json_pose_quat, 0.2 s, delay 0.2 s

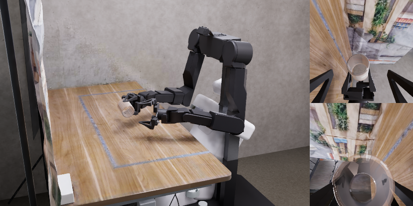R 546 -3 134, 86 51 -2, 2 -6 -100, 68. L 496 118 139, 85 -52 0, 0 1 100, 99. Camera 1004 1677 791, -33 -88 -34, -94 35 0
{"right": {"position": [0.546, -0.003, 0.134], "rotation": [0.597, -0.629, 0.335, -0.368], "gripper": 0.068}, "left": {"position": [0.496, 0.118, 0.139], "rotation": [0.618, 0.615, 0.348, 0.345], "gripper": 0.099}}

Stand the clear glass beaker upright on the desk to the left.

{"right": {"position": [0.538, 0.084, 0.130], "rotation": [0.523, -0.725, 0.161, -0.418], "gripper": 0.027}, "left": {"position": [0.476, 0.232, 0.138], "rotation": [0.613, 0.614, 0.353, 0.351], "gripper": 0.100}}
